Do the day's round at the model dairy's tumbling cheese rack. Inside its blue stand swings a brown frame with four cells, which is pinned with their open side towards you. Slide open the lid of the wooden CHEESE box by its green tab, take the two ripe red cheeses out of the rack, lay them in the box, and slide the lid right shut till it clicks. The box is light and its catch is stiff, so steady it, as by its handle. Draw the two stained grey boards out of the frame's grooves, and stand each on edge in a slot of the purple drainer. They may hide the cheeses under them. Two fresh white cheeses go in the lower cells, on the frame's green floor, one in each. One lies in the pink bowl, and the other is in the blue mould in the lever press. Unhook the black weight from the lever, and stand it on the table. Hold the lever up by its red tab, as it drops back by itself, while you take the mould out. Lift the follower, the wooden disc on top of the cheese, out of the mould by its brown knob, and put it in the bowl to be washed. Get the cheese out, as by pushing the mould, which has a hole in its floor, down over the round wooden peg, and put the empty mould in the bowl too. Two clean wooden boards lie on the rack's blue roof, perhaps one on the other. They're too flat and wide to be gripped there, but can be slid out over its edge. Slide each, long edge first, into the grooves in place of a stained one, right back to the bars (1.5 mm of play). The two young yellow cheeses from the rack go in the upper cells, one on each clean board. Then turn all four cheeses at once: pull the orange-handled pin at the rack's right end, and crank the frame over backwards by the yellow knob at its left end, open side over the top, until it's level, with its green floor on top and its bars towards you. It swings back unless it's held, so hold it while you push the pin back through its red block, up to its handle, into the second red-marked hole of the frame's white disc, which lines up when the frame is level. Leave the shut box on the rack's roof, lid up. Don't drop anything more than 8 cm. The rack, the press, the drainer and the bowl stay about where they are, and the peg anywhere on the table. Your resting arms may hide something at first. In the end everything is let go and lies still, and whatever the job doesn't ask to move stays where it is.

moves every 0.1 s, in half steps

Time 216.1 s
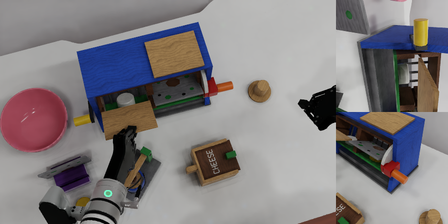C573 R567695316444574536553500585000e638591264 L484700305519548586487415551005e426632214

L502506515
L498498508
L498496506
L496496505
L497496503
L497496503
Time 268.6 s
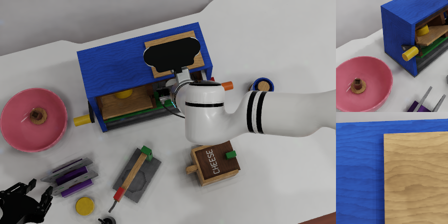C573 R505717332488590543596500526045e561619286 L441697275527574561592498461031e412598186

R499502497500500500505
hold
hold
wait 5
R502494492
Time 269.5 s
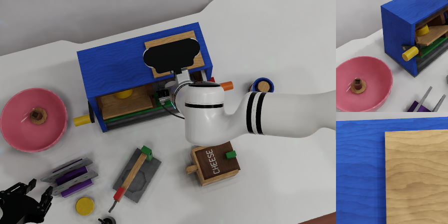C573 R505717332488590543596500526048e561619286 L441697275527574561592498461031e412598186

R503488482
R509478471
R515474465
R531474455498500499514
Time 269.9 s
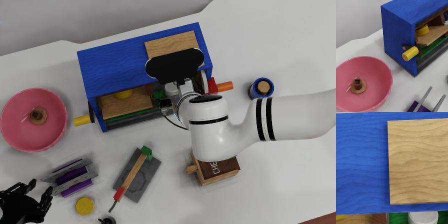C573 R506713324488590542597501526050e565617288 L441697275527574561592498461031e412598186

R546478447498500499514
R578494451499498497509
R600508454499496497500
R617516487499498497500
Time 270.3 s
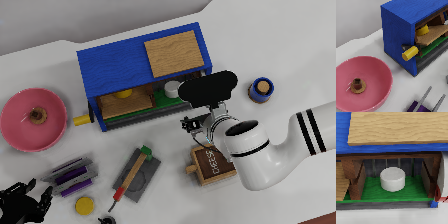C573 R522713313488591540596500528061e578615291 L441697275527574561592498461031e412598186

R619518516498498499500
R615518549
R607518561498500499500
R593514563
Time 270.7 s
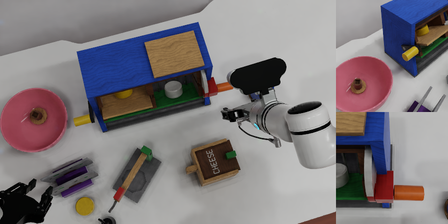C573 R543717322487591539595500531061e597612291 L441697275527574561592498461031e412598186

R585512556
R566510544
R558508537
R538506525498500499500
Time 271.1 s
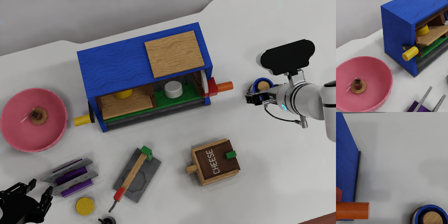C573 R556719331488591539595500530061e605608290 L441697275527574561592498461031e412598186

R528504517
R512500510
R505498504
hold
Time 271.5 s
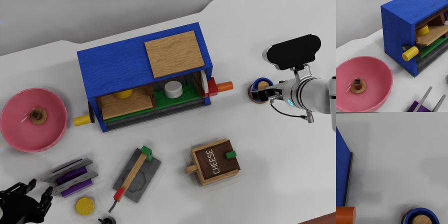C573 R558719333488591539595500530061e606607290 L441697275527574561592498461031e412598186

hold
R501516504
R497530510
R495544509
R491550510
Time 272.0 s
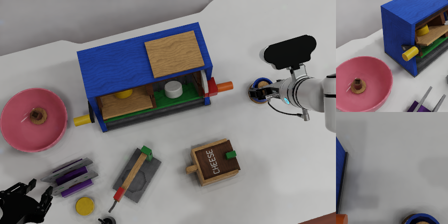C573 R558726336488591539595499530061e604612290 L441697275527574561592498461031e412598186

R494540505
R492528500
R496514499499500502476
R499506497499502502476
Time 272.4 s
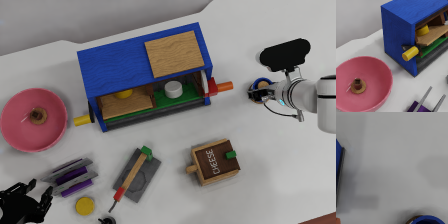C573 R557730336488591539595500530051e601616289 L441697275527574561592498461031e412598186

R499502497500500500485
R499502497500500500488
R499502497500500500488
R499502497500500500488
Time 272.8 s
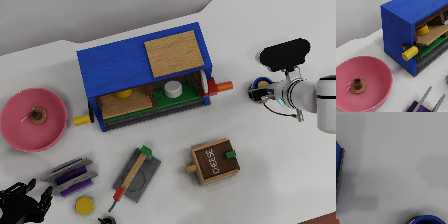C573 R557730336488591539595500530050e601616289 L441697275527574561592498461031e412598186

hold
hold
hold
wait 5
R499486497 L522500511494500492525
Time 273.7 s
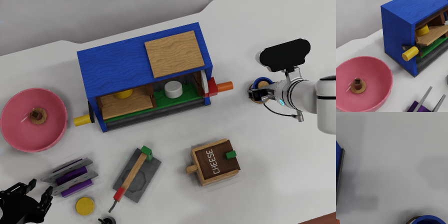C573 R557730336488591539595500530050e602615289 L442697275528575560592496462036e412598188

R499472497 L541502521488498484525
R501458504 L578502545483498474516
R503452505 L607506559476496463500
R503450505 L625504569476498457500
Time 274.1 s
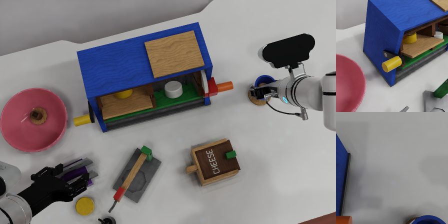C573 R557722335488591539595500530050e604610290 L458699284543575550590470468056e412599204

R502450507 L627504569476498457500
R479460479510486509490 L621506561475498459500
R455470448517472518490 L617506556477498461500
R443484415522458524490 L595506545481498467500
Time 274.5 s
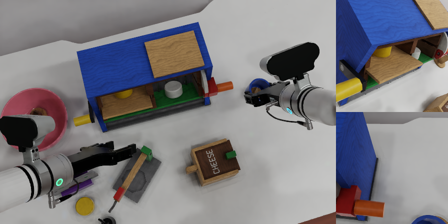C573 R550715328473586544590506544050e612610286 L481700296562568539578441479056e419609222

R433484406528452530490 L581504536486498472500
R423488405528450532490 L555502526489498482500
R414490412526450531490 L539500516493500487500
R401488435526450531490 L518498510496500492500
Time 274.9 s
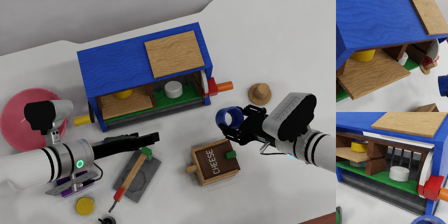C573 R534711313442569545569511572050e626624270 L490701300569563536571431484056e424616229

R393490454528452530490 L507498504
R388492469525454529490 L503496503
R387494473521456527490 L503498503
R404492480518466524490 L501498503
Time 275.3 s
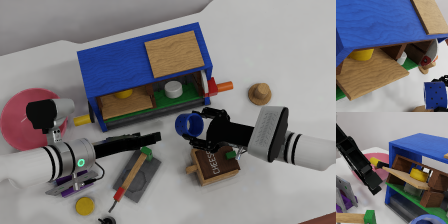C573 R510708307415544531535503594050e618644255 L491701300570562535570430485056e425617229

R417492478510472520490
R441492488506480514490
R456490494505486512490e453520502
R478494495503492505490e473512498
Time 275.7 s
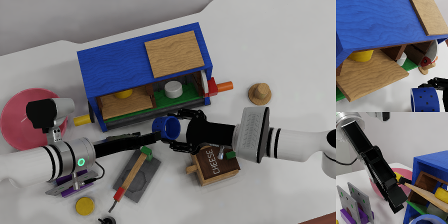C573 R500707306409535522523500597050e607651254 L491701301570562535570430485056e425617230

R490498493
R496498499
hold
hold
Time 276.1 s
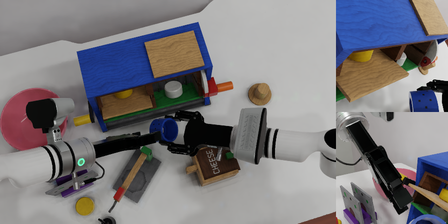C573 R499707305408534520522500598050e606652254 L491701301570562535570430485056e425617230

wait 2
L509506505
L516514509
L526520512
L527524515501500498500
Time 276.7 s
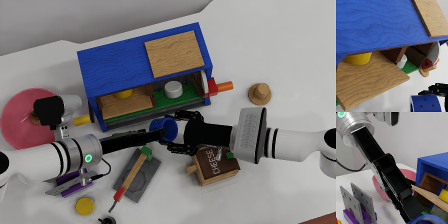C573 R499707305408534520522500598050e606652254 L494703303570562535569430485056e427619231

L522520509
L515512505
L508506502501502498468
L504502501501502498468
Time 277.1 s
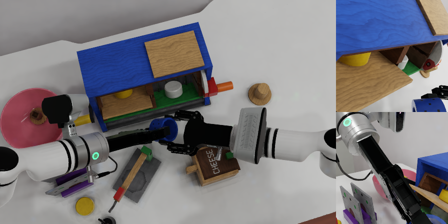C573 R499707305408534520522500598050e606652254 L497706304571561535568429485041e430622233

L503500499500500500479
L501502498500500500489
L501502498500500500489
L501502498500500500489
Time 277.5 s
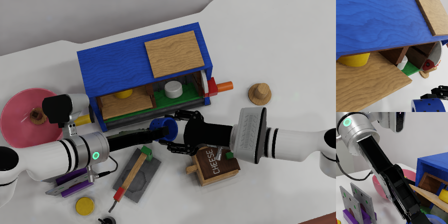C573 R499707305408534520522500598050e606652254 L497706304571561535568429485036e430622233

hold
hold
hold
hold
R500498500500500500514
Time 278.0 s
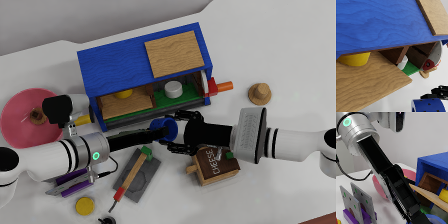C573 R499707305408534520522500598051e606652254 L497706304571561536568429485036e430622233

R500498500500500500513
R502500501500500500510
R503502503
R503502503
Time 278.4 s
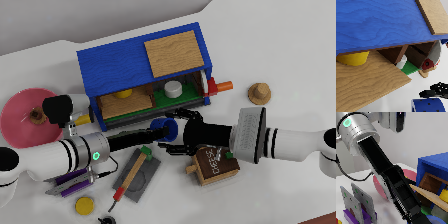C573 R499707305408534520521500598061e606652253 L497706304571560535568429485036e430622233

hold
hold
R520492498
R536486492
R563484493499504497500 L493494496
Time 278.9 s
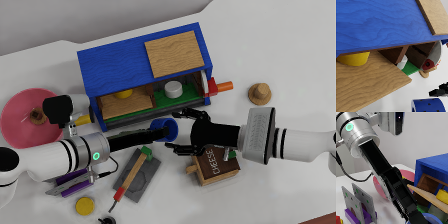C573 R504704304408534520522500598061e611649252 L497705304571560535568429484036e430621233

R579482495498506493500 L485488493
R603486511495512484500 L455476490498498506490
R619490523491518474500 L430466489499498510490
R629490530493520470500 L401460496501496517490
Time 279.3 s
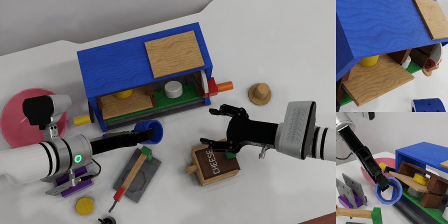C573 R524701306415546527532504595061e627637251 L487701302568564536572432486036e425615230

R629486530494518471500 L389458494500494521490
R627486529493518470500 L384456497501494523490
R625486529493518470500 L384454497501494523490
R612484529496514474500 L383460499500494525490
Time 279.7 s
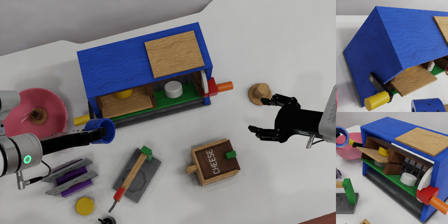C573 R549698312430564533545503589061e639614256 L463693300555574538582444490036e418600225

R601484525495514477500 L382468501501492530490
R580486519495512482500 L385498512500490540490
R566488517497508484500 L387526525501488549490
R543492511497506491500 L410546534501490549490
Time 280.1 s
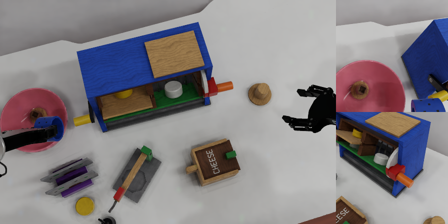C573 R564696315441572536552501585061e642600258 L441694302531586541594467497036e418591225

R527494506498504493500 L427558538502490547490
R513498500 L453558536502494540490
R502498501 L471550533502498532490
L488544526502502520490
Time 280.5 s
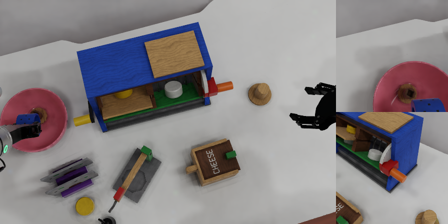C573 R567696316444574536554500584061e641597259 L427708307500591542600497505036e428590239

L499544516501502511490
L503546505
L510546503
L506548500
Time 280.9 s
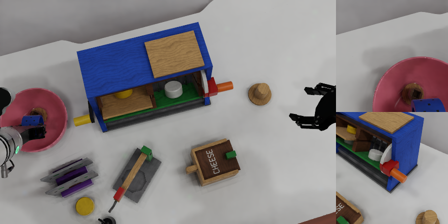C573 R567696316444574536554500584061e641597259 L427717309497591542600501505036e432597243

L508548500
L506538502
L506530500
L504516499501500498514
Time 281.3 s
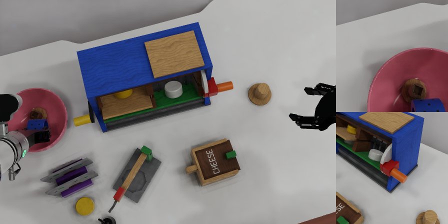C573 R567696316444574536554500584061e641597259 L427724309497591542600501505037e432604243

L506506500501502498512
L502500501500500500509
hold
L503498503
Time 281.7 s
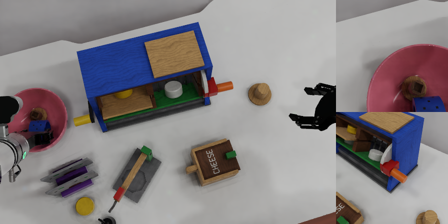C573 R567696316444574536554500584061e641597259 L427725308497591542600501504047e432605243

L505498506
L505498506
hold
hold
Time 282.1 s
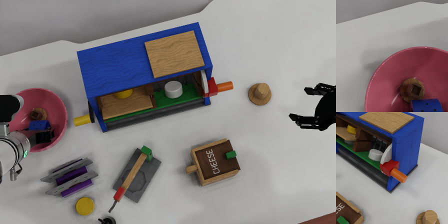C573 R567696316444574536554500584061e641596259 L428724309498591542600500504047e432604243

hold
hold
R484492512506496495460 L500476494
R468484523509490490460 L499454489
R440466544519480485460 L500432479506508500500
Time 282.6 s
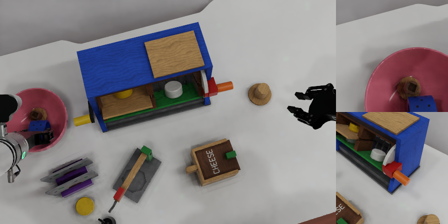C573 R563695317446576536550495586023e637592266 L429719306499591542600500503047e431598243

R451468541519484487471 L501456484506508500500
R434456550521482486484 L501456471506508500500
R458474535514488488500 L504468480506506500500
R420450555523480486500 L511460451515518498500
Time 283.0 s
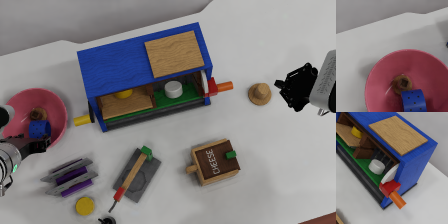C573 R554690325451578539539480590000e620580280 L431710301503588547600499495047e426590236

R411458558526474477500 L530446417524536497500
R375436572532468477500 L524448396523534495500
R382442570531468474500 L514448410522528496500
R383446564529468474500 L508462421517522499500
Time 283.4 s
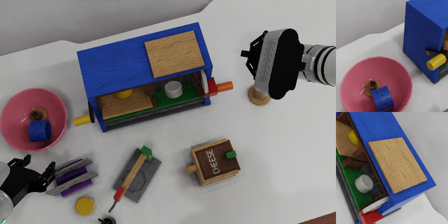C573 R535681339458578546515456588000e590569287 L438699284519578559596498472047e414587211

R387450561529468474500 L508476429513520500500
R385474558532466472500 L511478457510518501500
R387496559533466468500 L506484473506512500500
R405536543526470470500e365558476 L502492488504506499500
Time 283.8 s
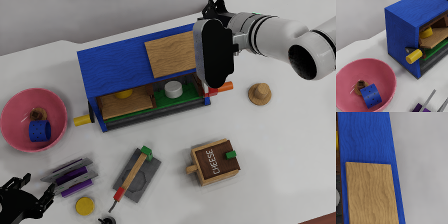C573 R514676353463574555486437576000e562569284 L440696276526575561593499462047e413584205

R418560533522474476500 L497498495
R445572516518476476500
R457562512514482483500
R474546509507490490500
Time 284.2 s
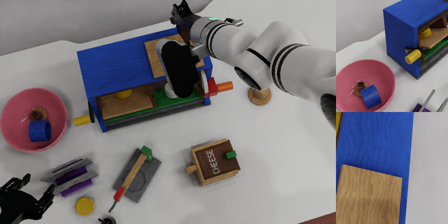C573 R503687359465572560467431564000e546583281 L440696276526574562592500461047e413584205

R482534505504494493500
R493518502
R497508497
hold
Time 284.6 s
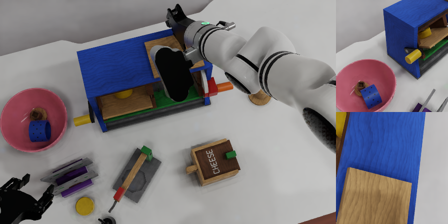C573 R502690359465572560464431562000e544588280 L440695276526574562592500461047e413584205

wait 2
R501508498
R499516497
R499518497
R499514497
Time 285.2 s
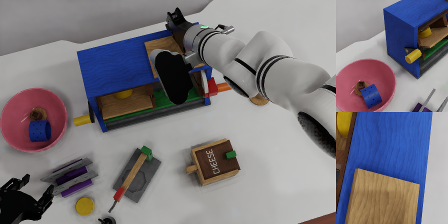C573 R501693358465572560464431562000e543589280 L440696276526574562592500461047e413584205

R505506485
R507502471
R508500461
R508500454
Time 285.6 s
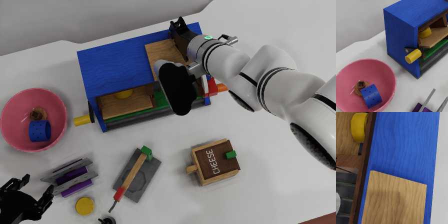C573 R503693353465571561465430562000e541588277 L440696276526574562592500461047e413584205

R508502461
R508506467
R506506481
R504506489
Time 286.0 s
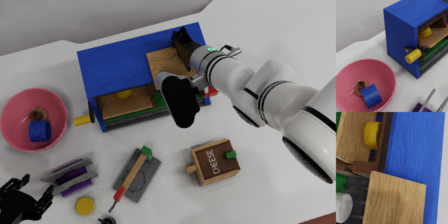C573 R504693349465571561465430562000e538586274 L440696276526574562592500461047e413584205

R504500493
R504494495
R521480473500500500524
R535466450503498503524
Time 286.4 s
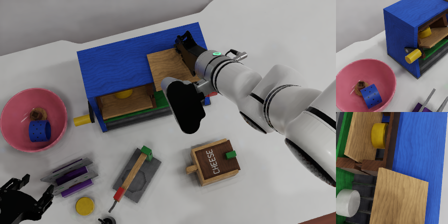C573 R507690344465571560464430562013e537585273 L440696276526574562592500461047e413584205

R532460424522494515517
R528462404538492527500
R522482402545488529500
R514494414549488532500
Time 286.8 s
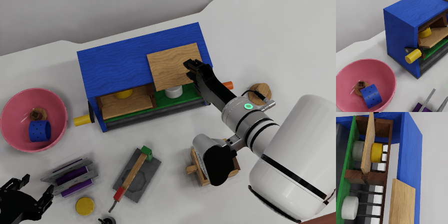C573 R511682328449543575478410537023e533598267 L440696276526574562592500461047e413584205

R512524437544490528500
R509542459538490525500e600666542
R514548483528494524500
R521548500519498521500
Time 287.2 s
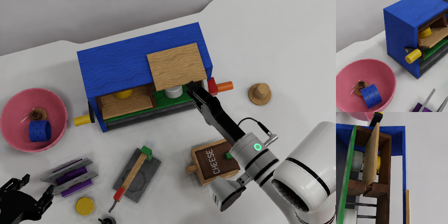C573 R512688322438512578492401509023e547630271 L440696276526574562592500461047e413584205

R510536501512498514500
R509528499508500509500
R504514499505500504500
R504508499
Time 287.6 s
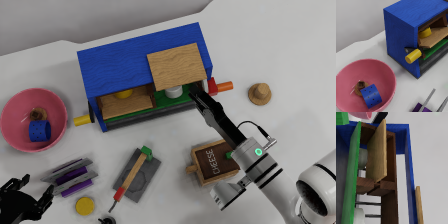C573 R513693322437504578498400503023e557639270 L440696276526574562592500461047e413584205

hold
hold
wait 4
R490500512
R480500523
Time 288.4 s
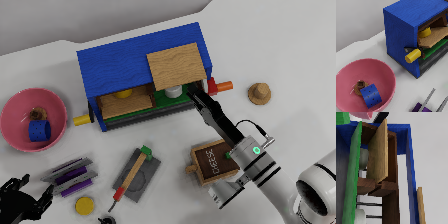C573 R511693323437504577497400503023e558639270 L440696276526574562592500461047e413584205

R473498533
R471498539e515494517
R478496531e523496520
R491498522
